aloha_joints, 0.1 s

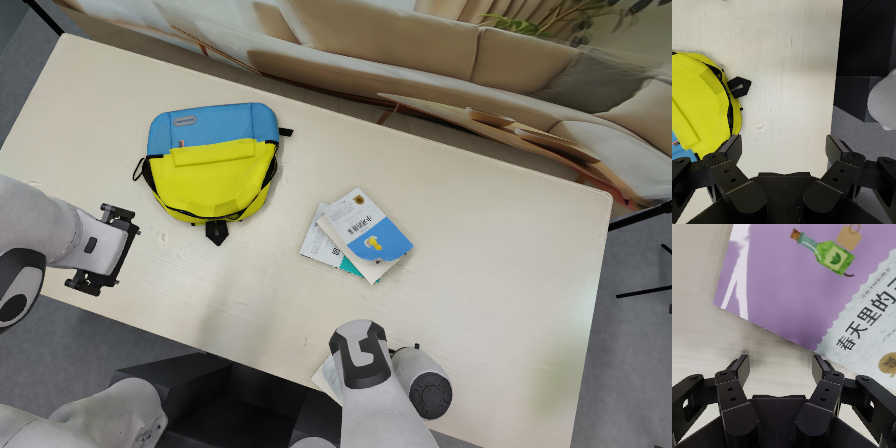R joints -40 6 27 -169 46 180 72, 296 -343 17, 11 2 -99, -8 100 1, 64. L joints -1 -42 0 -154 0 112 44, 327 213 303, 0 0 -100, -100 1 0, 85. Camera 324 -178 1003, 23 7 -97, 28 -96 0
[-0.018, -0.727, -0.004, -2.680, -0.004, 1.951, 0.775, 1.00, -0.691, 0.097, 0.466, -2.955, 0.799, 3.144, 1.249, 0.75]

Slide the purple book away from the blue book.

[-0.018, -0.727, -0.004, -2.680, -0.004, 1.951, 0.775, 1.00, -0.702, 0.063, 0.482, -2.989, 0.824, 3.144, 1.226, 0.75]
